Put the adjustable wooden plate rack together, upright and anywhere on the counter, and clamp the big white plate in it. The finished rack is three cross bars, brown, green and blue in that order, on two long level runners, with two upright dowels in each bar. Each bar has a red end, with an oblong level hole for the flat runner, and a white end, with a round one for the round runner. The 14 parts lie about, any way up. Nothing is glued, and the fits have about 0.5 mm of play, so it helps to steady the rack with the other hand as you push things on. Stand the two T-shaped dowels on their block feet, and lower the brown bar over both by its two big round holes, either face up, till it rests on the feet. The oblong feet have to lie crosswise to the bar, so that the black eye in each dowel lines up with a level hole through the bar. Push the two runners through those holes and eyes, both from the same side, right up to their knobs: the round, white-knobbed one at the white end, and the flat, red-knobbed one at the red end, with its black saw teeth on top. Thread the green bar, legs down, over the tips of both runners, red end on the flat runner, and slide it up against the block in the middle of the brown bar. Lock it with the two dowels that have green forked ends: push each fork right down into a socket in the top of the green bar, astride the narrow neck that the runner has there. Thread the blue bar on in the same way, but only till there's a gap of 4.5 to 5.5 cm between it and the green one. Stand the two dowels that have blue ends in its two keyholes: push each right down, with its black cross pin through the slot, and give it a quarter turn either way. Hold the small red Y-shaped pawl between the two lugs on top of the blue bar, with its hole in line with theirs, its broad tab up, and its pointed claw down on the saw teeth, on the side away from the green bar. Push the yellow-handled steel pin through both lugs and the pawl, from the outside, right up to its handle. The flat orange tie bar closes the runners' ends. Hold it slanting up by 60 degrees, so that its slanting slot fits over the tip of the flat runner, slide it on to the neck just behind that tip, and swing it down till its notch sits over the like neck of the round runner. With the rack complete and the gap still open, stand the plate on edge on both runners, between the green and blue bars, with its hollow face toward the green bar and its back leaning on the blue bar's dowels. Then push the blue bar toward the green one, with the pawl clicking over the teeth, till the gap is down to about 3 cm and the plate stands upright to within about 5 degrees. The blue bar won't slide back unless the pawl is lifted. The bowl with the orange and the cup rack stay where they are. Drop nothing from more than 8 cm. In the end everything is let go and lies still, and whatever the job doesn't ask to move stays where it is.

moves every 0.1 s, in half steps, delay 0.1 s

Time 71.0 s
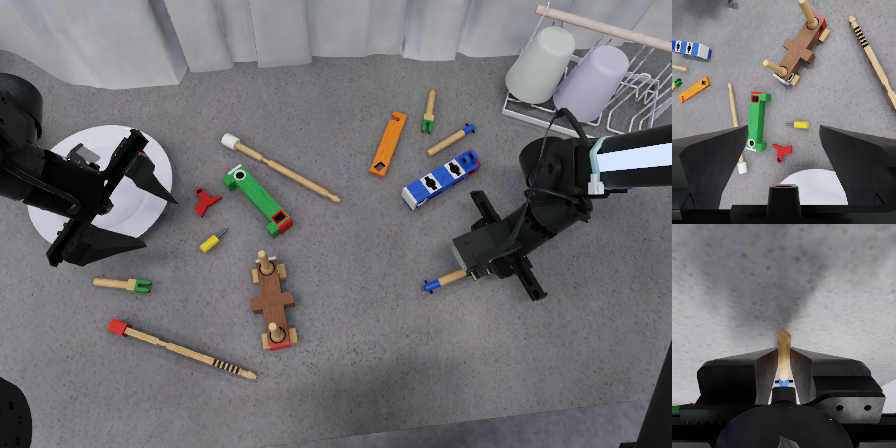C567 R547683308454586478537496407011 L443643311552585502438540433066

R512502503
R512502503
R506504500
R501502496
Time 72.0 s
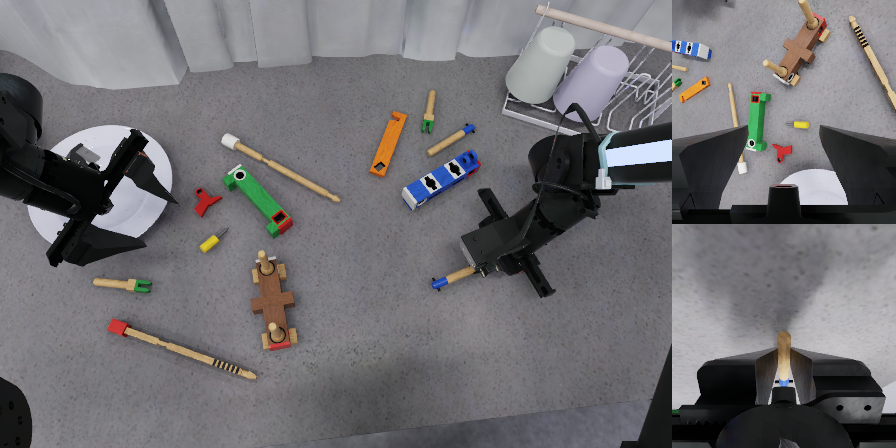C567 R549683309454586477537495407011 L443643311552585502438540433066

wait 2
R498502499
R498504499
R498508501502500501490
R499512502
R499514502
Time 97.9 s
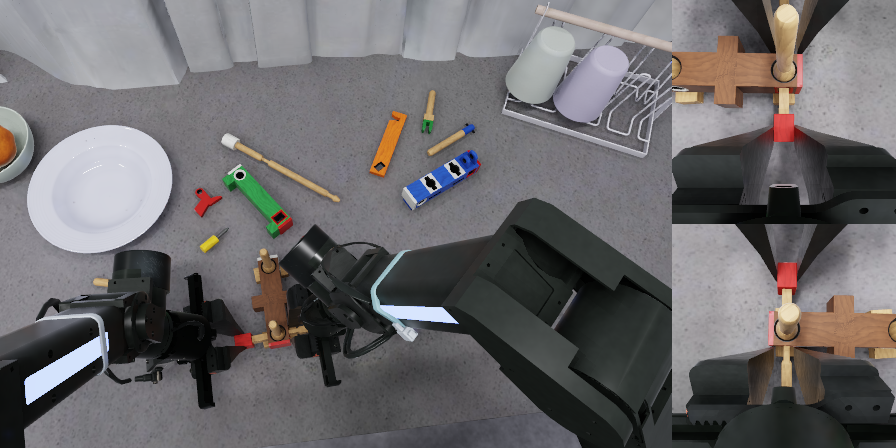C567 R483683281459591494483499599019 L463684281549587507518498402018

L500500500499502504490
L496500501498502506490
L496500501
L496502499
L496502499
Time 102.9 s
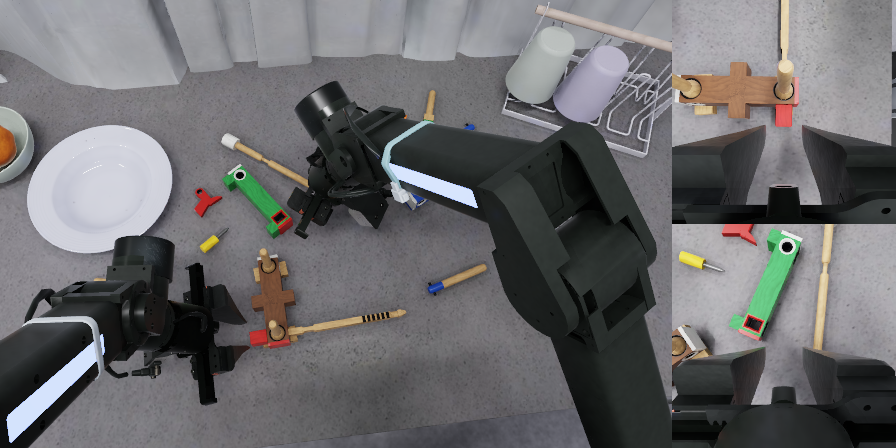C567 R486673332466592518546500589035 L465675281547588507518498402033

R514516516498510493500
R516518517498510493500
R517518515498508493500
R515518513498508493500
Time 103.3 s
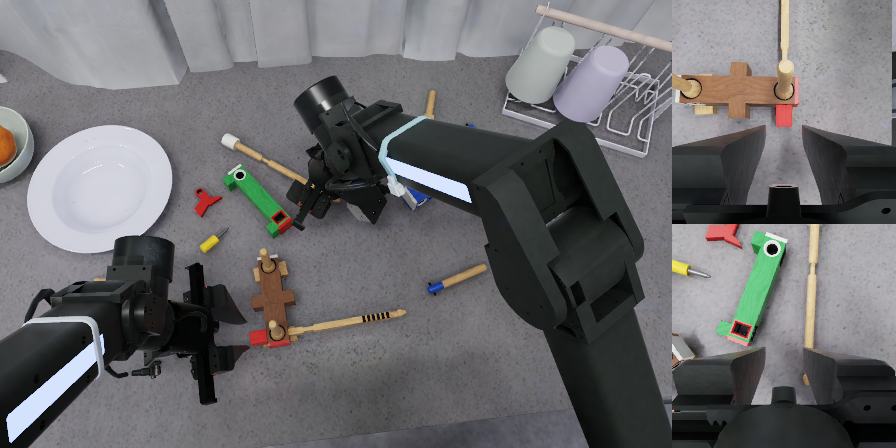C567 R486675335467593519549500587035 L465675281547588507518498402033

R515518513498508493500
R514516508498506493500
R515514504498504493500
R514512502497504495500
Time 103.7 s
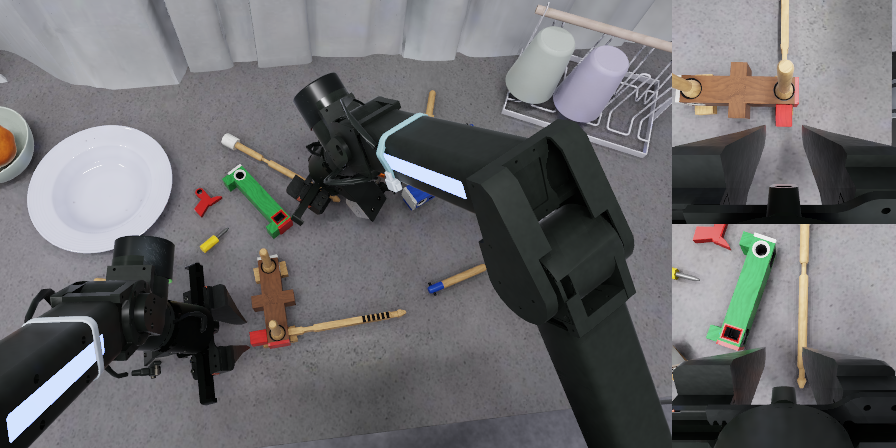C567 R486675337468593519551500586035 L465675281547588507518498402033

R513512499499504496500
R513512499499502496500
R513510499
R510508501
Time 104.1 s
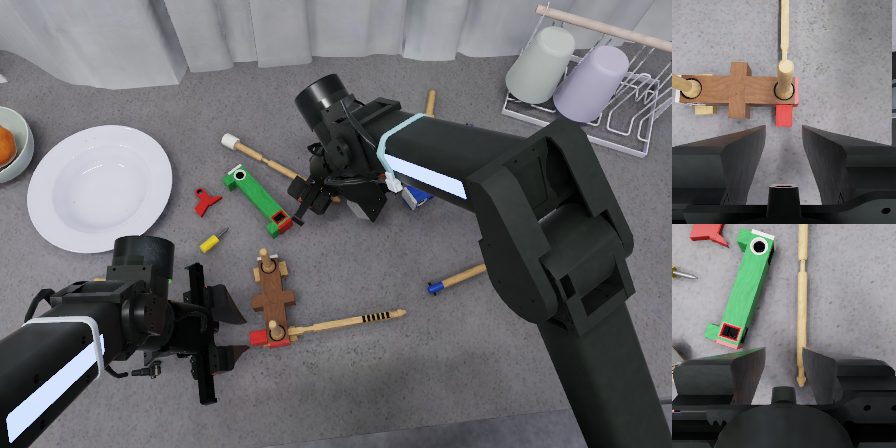C567 R487676337469593519552500585035 L465675281547588507518498402033

R506506500
R502504499
hold
hold
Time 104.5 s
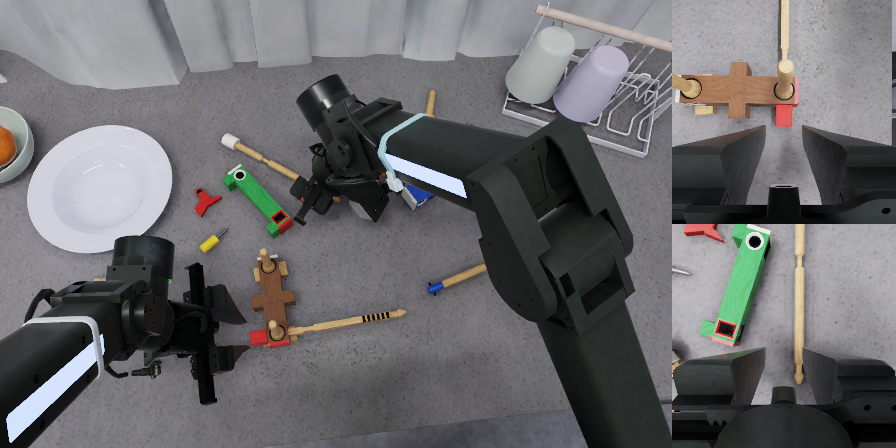C567 R488677337470593519552499585035 L465675281547588507518498402033

R497502510
R495504517
R497504520
R499502510
R499500510
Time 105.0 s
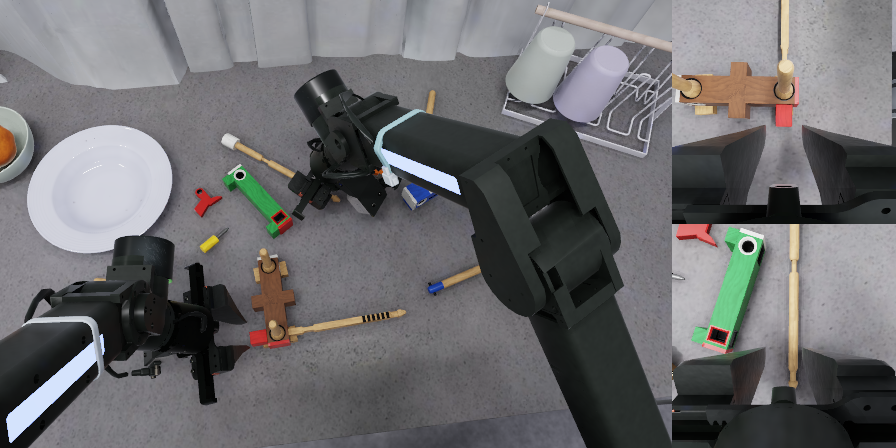C567 R487678340470593519552499585035 L465675281547588507518498402033

R497500512
R496502515501500498500
R496504513
R499502510
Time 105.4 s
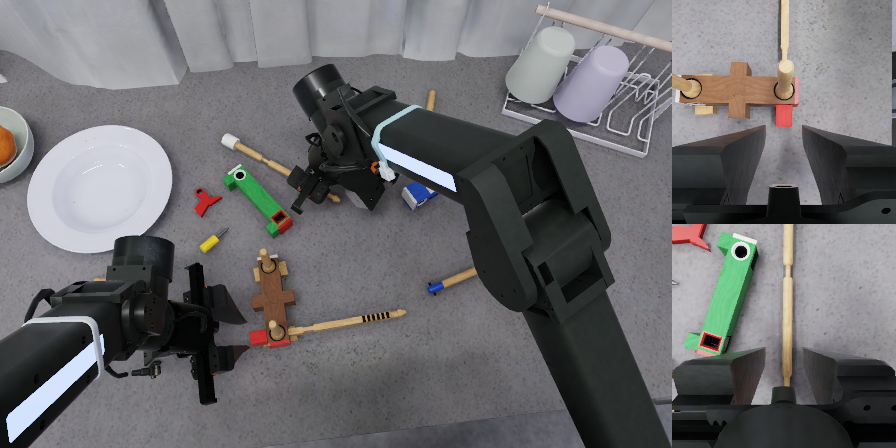C567 R486678343471594520552498585035 L465675281547588507518498402033

R499502504
R501500502
hold
hold
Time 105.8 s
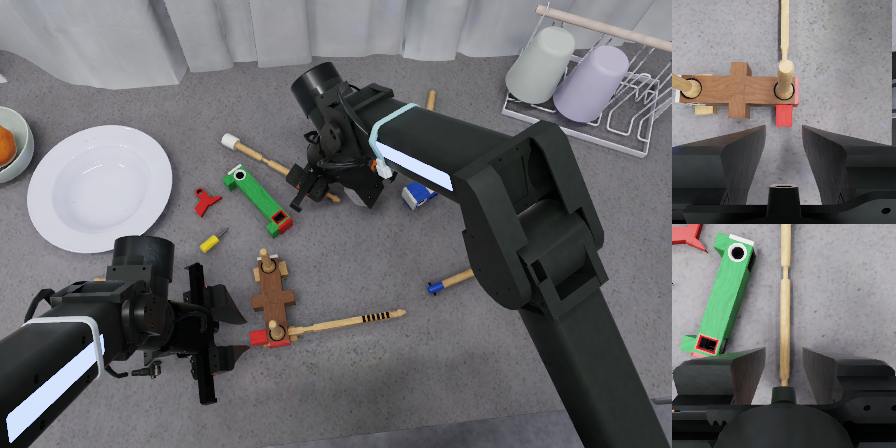C567 R486678343471594519552498585035 L465675281547588507518498402033

hold
R498502501
R498506501
R496510501
R495512503
R493512504
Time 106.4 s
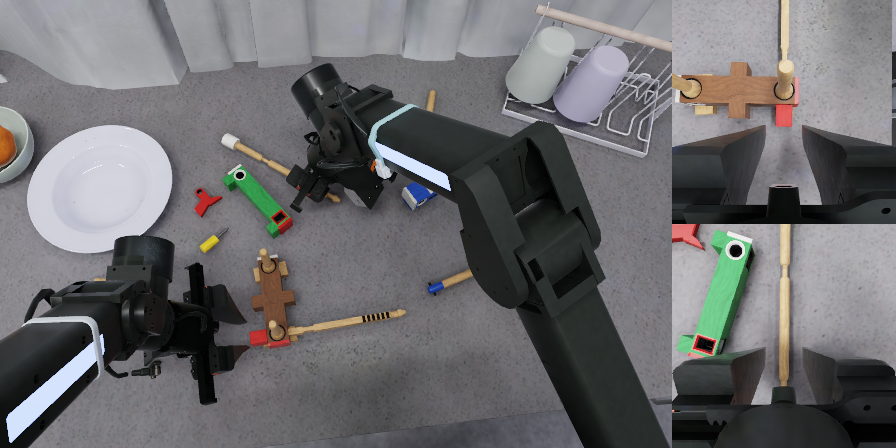C567 R486680343472594519552498585035 L465675281547588507518498402033

R491512504
R491514504
R491514504
R491512504
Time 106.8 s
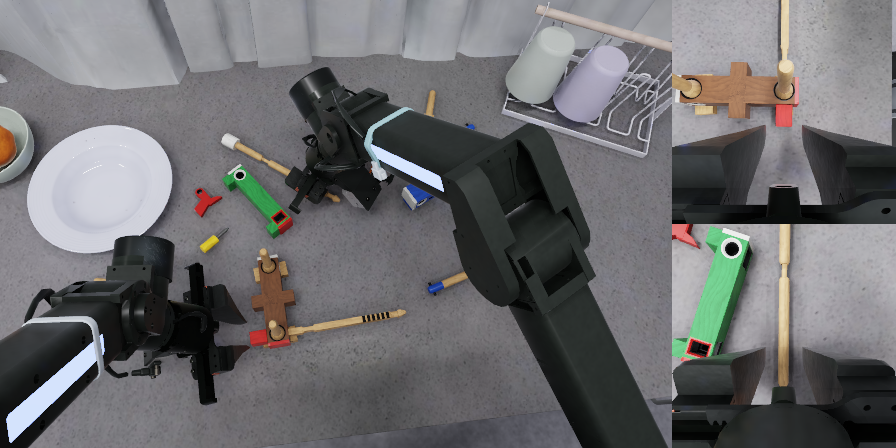C567 R485683344472594519552498585035 L465675281547588507518498402033

R490512506
R488512505
R491514504
R491512502
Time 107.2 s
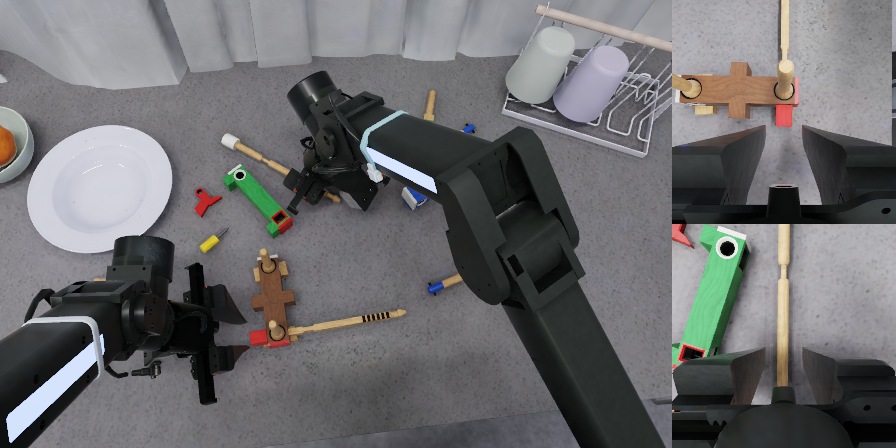C567 R484685345472594519552498586035 L465675281547588507518498402033

R491512502
R491508502
R493508502
R495506503
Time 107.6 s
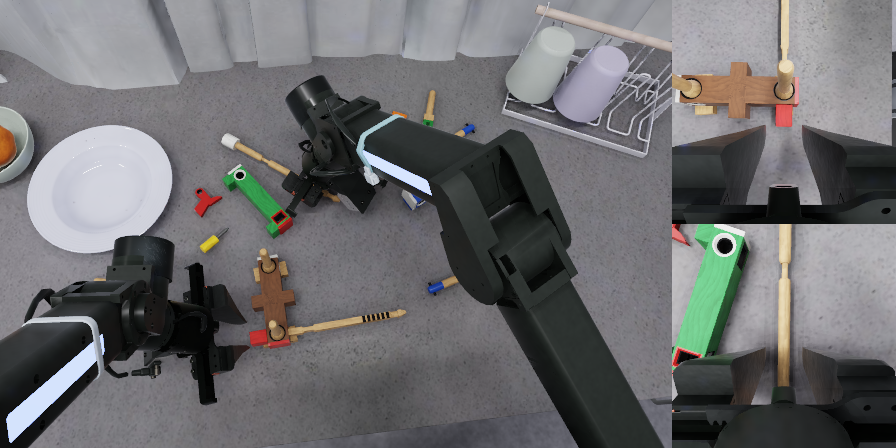C567 R484687345472594519552498586035 L465675281547588507518498402033

R496506501
R496506501
R496508501
R498512499
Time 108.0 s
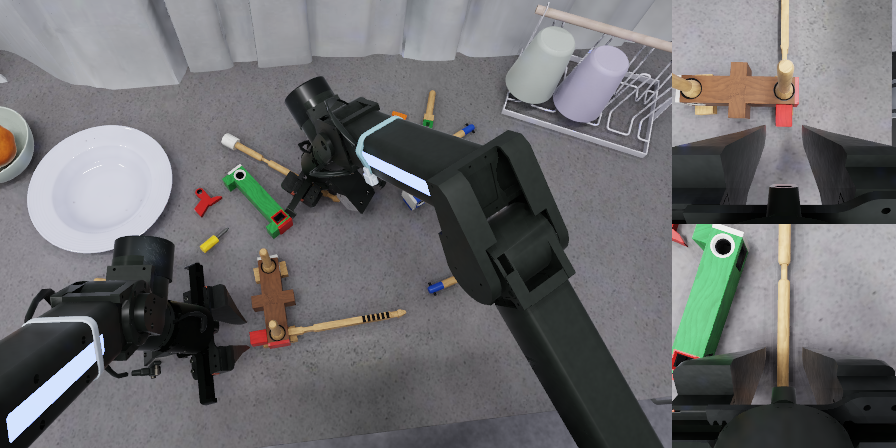C567 R483688345471594519552498586035 L465675281547588507518498402033

R498514499
R499514498
R501516496
R500500500500500500500
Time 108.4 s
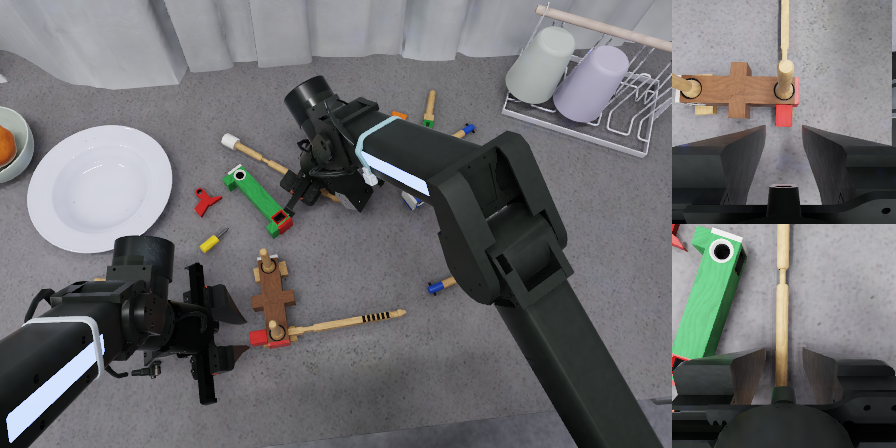C567 R483688346470593520552498586035 L465675281547588507518498402033

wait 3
R501502496
R501500496
R502500494
R502500492498502499500
R502500492
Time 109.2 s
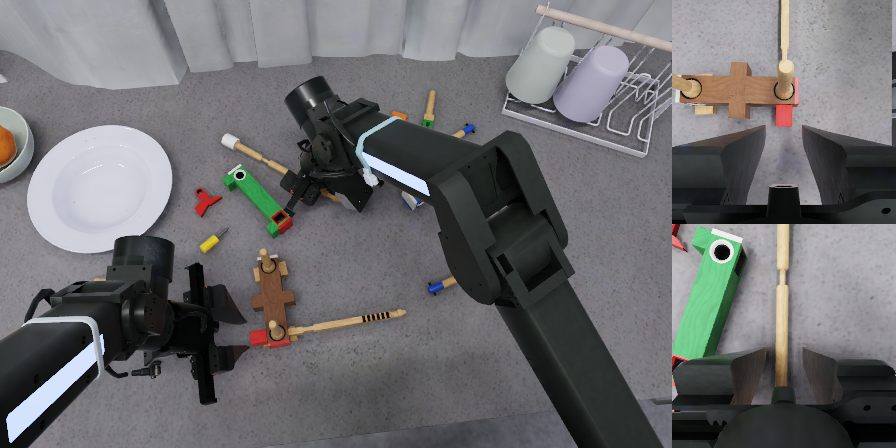C567 R483688346470593521552498585035 L465675281547588507518498402033

R502500492
R502500494499500498465
R502500494499500498465
R503500497499500498479
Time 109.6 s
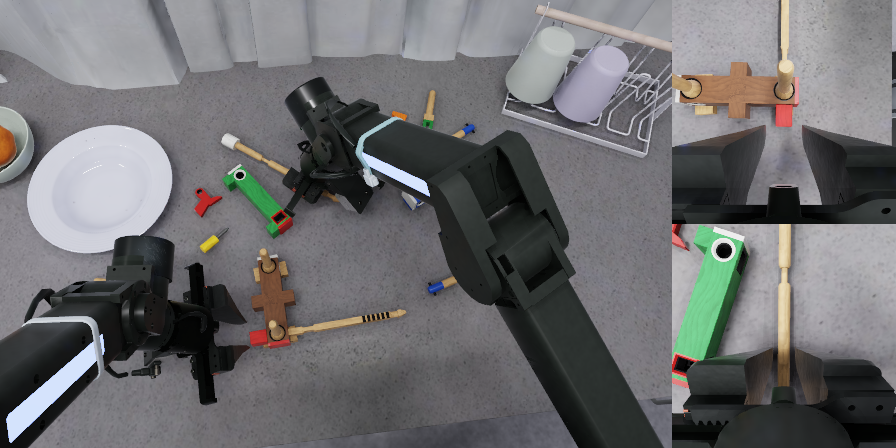C567 R483688345470593520552498585010 L465675281547588507518498402033

R502500499500502500491
R502498499500502500491
R502500501500500500491
hold
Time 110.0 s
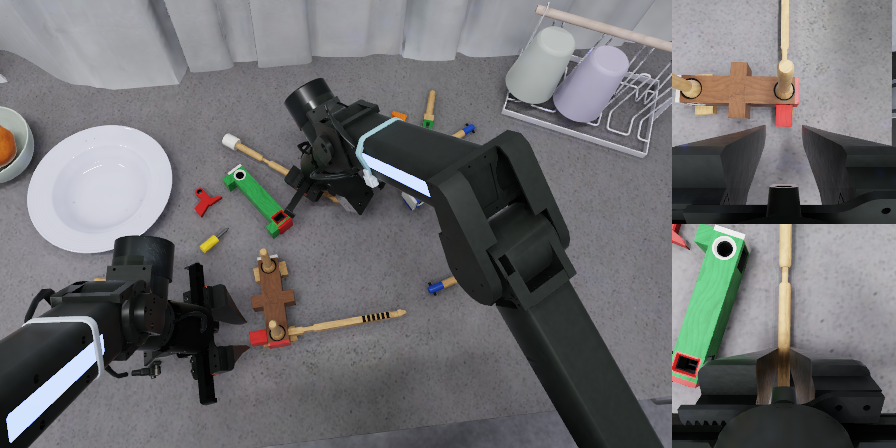C567 R483688345471593520552498585010 L465675281547588507518498402033

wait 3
R500486500 L492486514503502497506
R498472499 L482474528508502494506
R498450493501494498491 L467460545513504491500
R494432490504490499491 L461450551514504487500
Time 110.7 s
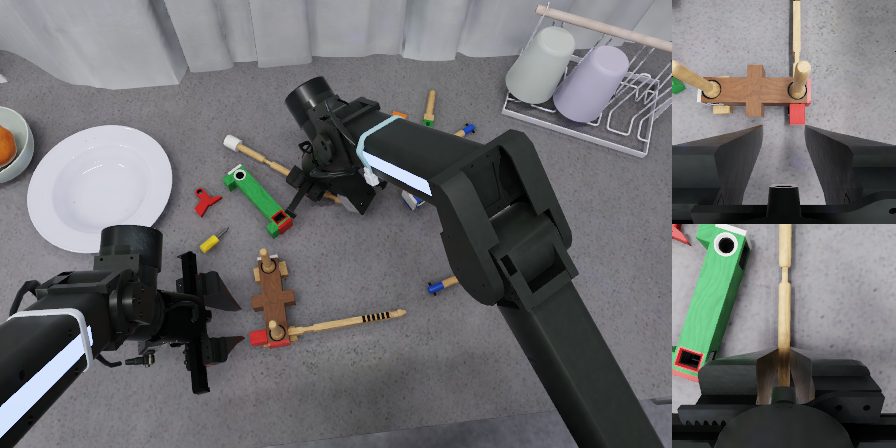C567 R484685344473594518552498586010 L462671287550586511518503402038

R491424481509480496491 L453440564519506484500
R490424470512474495491 L451434565520508481500
R490428460513466491491 L450432567520508481500
R491428456515462492491 L450432567520508481500
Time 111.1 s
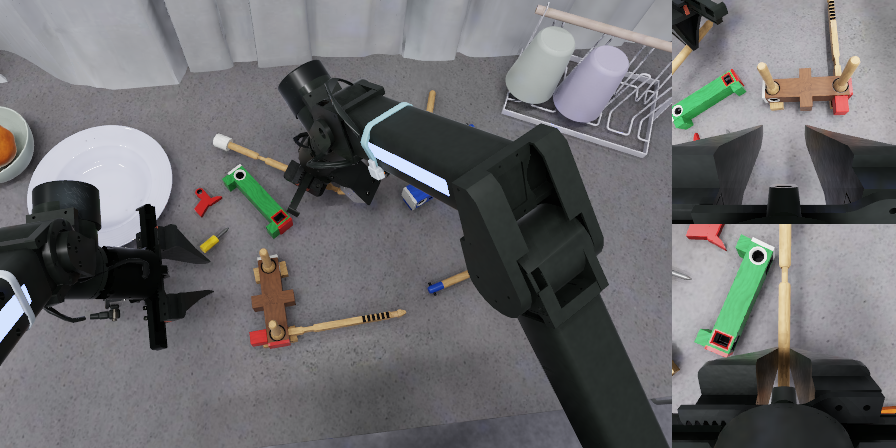C567 R484672339474595520539492592010 L452658302559578522516515402038

R491428456515460492491 L456438561519508483500
R491426456515460490491 L460442555517508482500
R493428459515460490491 L470454541514506485500
R492436461515464492491 L480468528510504488500
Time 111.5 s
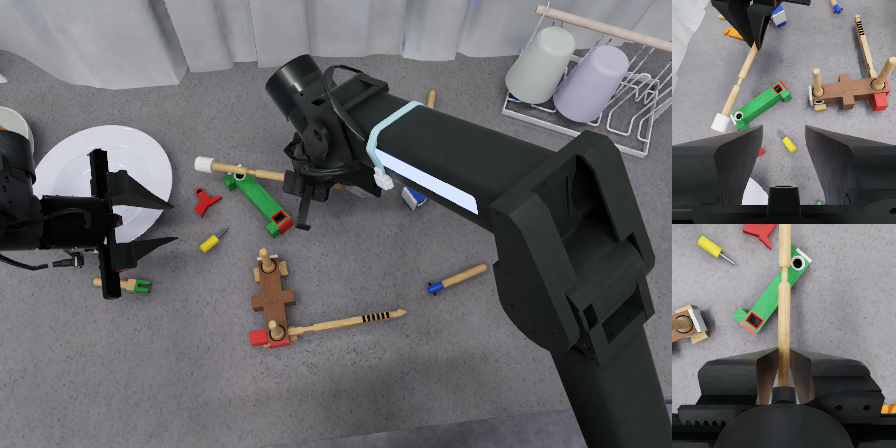C567 R484659330476595521515482597010 L443647314567568529515526405038

R493454473512474495491 L489482516504504493500
R495462480509478496491 L496494507
R495464482509482496491 L500500500
R494464484509482496491
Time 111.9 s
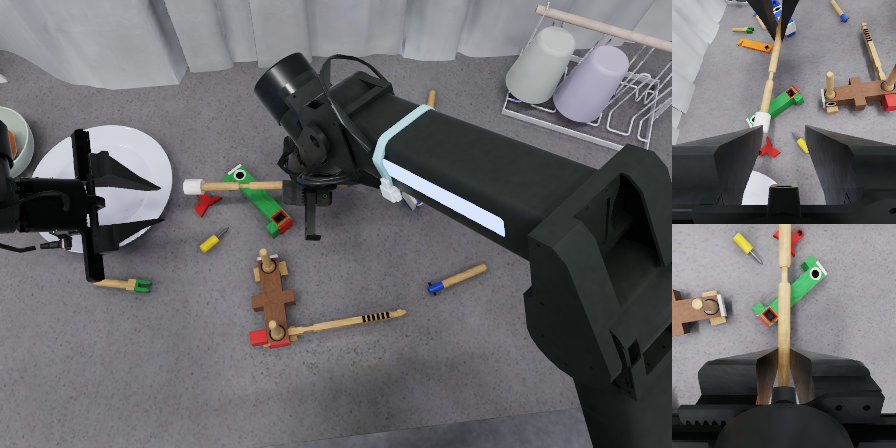C567 R485653325477595522499478597010 L442644316569566529515527405038

R491468487507486498491
R494476490506490500491
R496478493506492500491
R493476496506490502491
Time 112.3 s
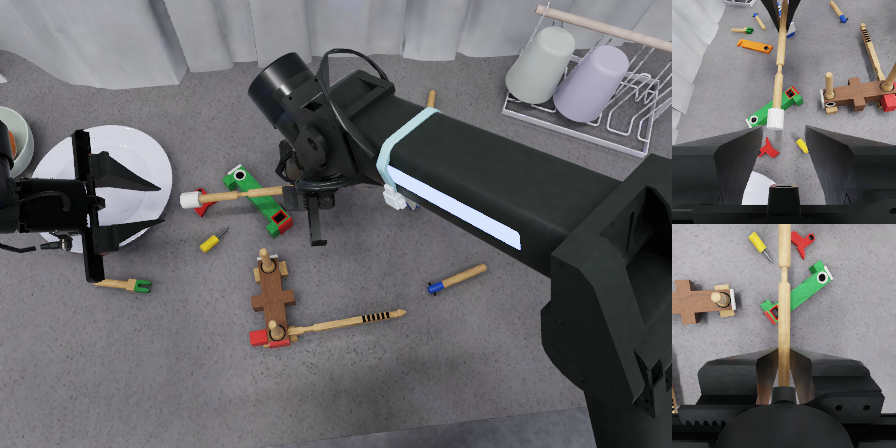C567 R485649322478595522492475597010 L442644316570566529515527405038

R493476496506490502491
R493476494506490502491
R491476493506492502491
R491484495504494501491
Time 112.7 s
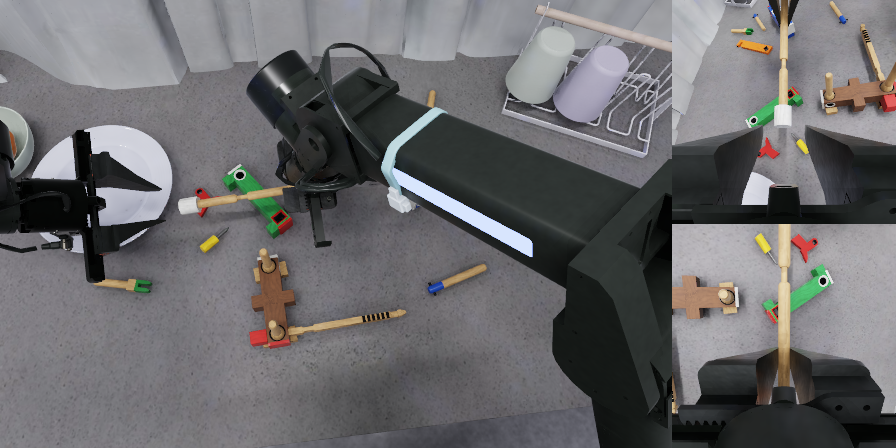C567 R485647321477595523487474596010 L442644316570566529515527405038

R494490500
R493490502
R493490504
R493490504
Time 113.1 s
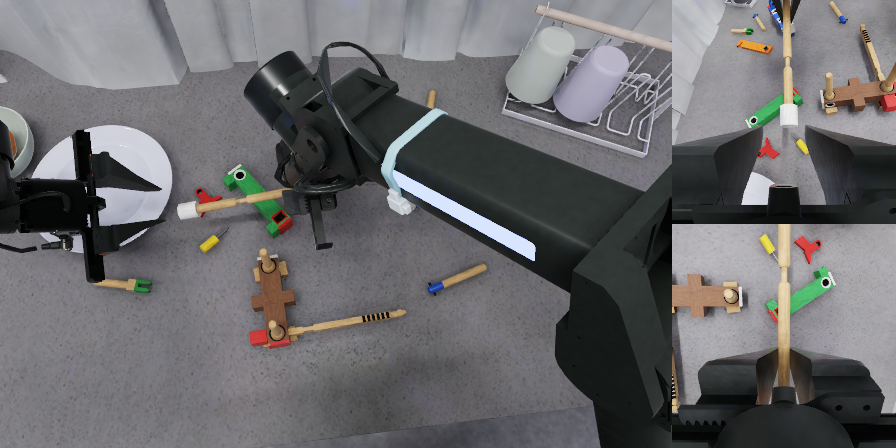C567 R485647320478595522486474596010 L442644316570566529515527405038

R493490504
R495492505
R497494503
hold
hold
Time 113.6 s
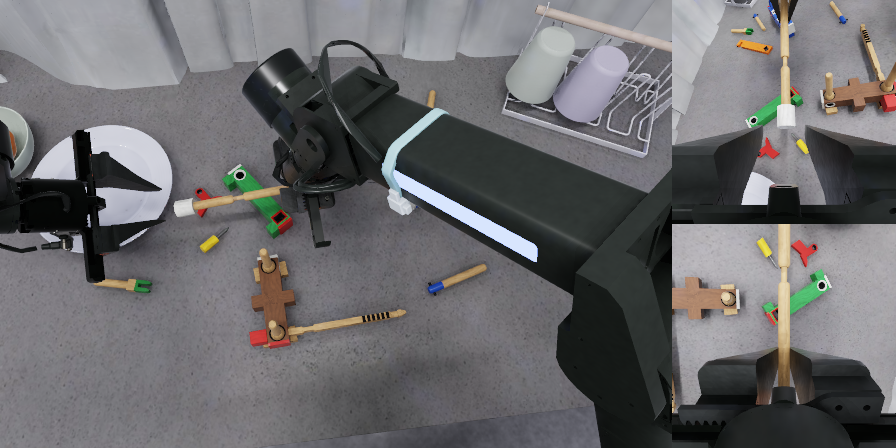C567 R484646321477594523486473595010 L442644316570566529515527405038

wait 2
L506506502
L512512503501498498500
L517520507
L521518508
L516512509
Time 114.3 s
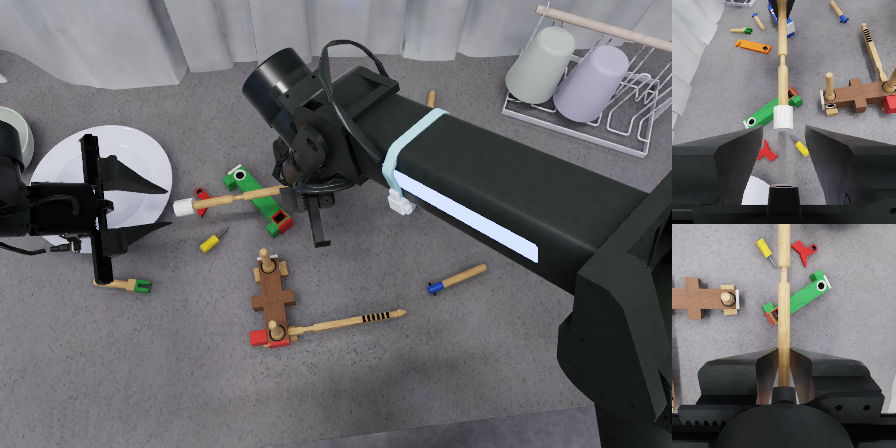C567 R484646321477594523486473595010 L444647317570565530515527405038

L513512506
L511512505499500498500
L513514504
L512512503
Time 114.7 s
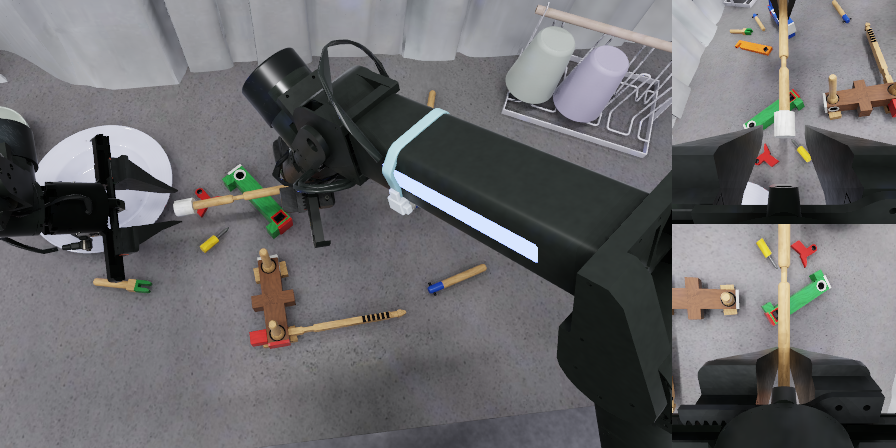C567 R484646321477594523486473595010 L446649318571565529515527405038

L511508505
L511512505
L510510503
L504506501
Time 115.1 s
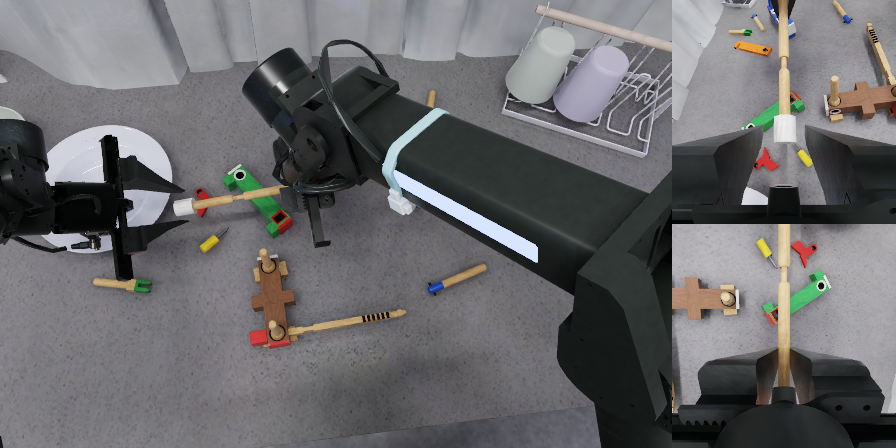C567 R484646321477594523486473595010 L448650319571564529515527405038

hold
hold
L502502501498498499461
L502502501498498499461
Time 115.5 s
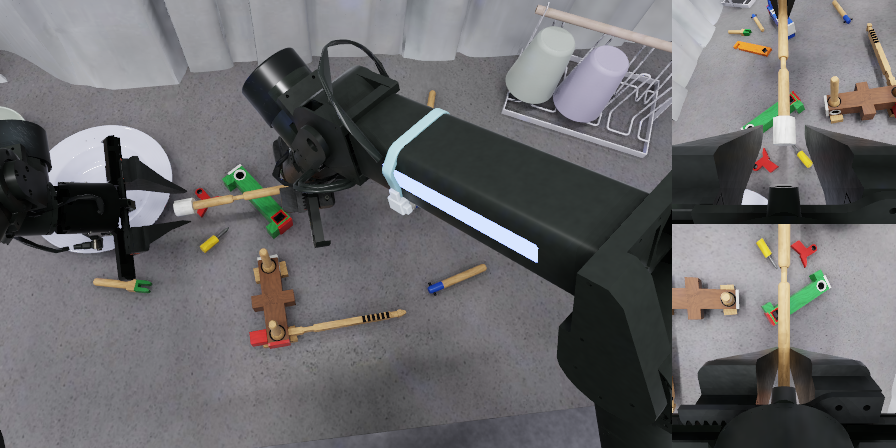C567 R484646321477594523486473595010 L448651319571564529515527405025

L502502499498498501475
L501502498499500502481
L501502498499500502481
L498502499499500502481
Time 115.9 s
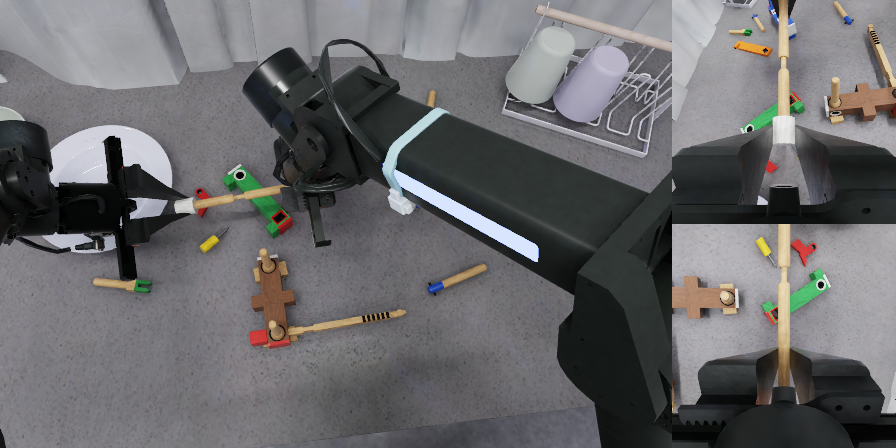C567 R484646321477594524486473595010 L448651319571564529516526405019

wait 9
R498500499500500500518
R498500499502500501518
R500500500502500501514
R504502501 L504494501
R506504500 L504494501
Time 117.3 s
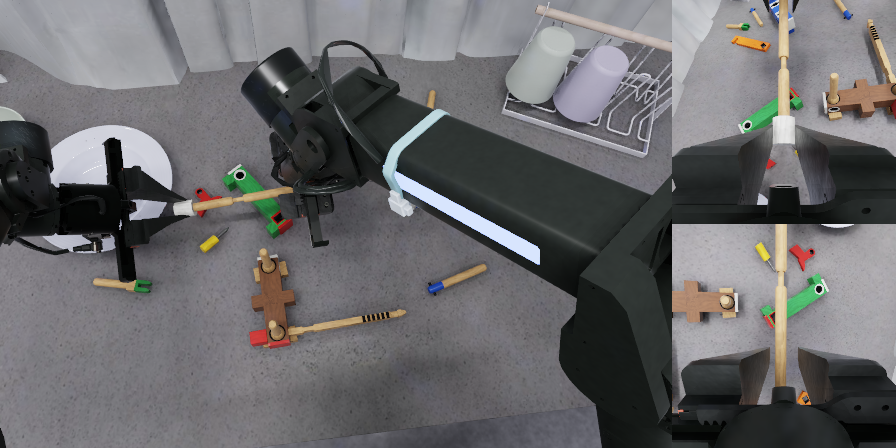C567 R483645321475594524485472595027 L448652319570566529515526405019

R506504500 L503494503
R504504499 L502496501
R504502501
hold
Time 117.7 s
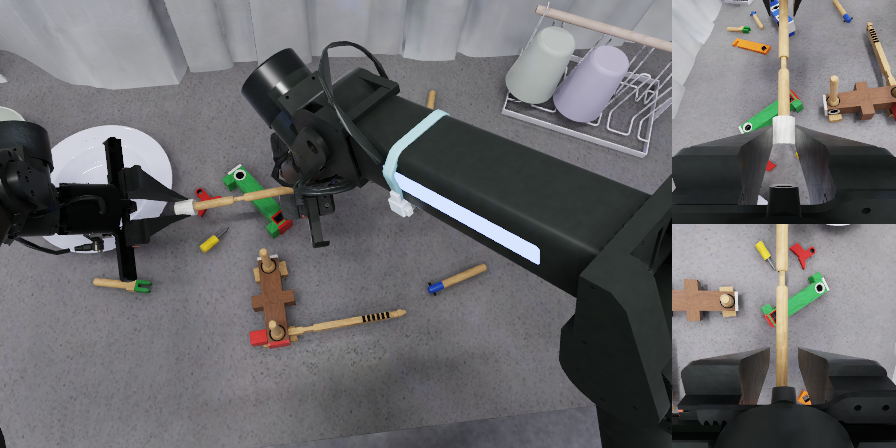C567 R484645321476594524485472595027 L448651319570565529515526405019

R505488497
R508476494
R510474488498500501500 L482504497498498501490
R508480486495500503500 L466510495495496505490
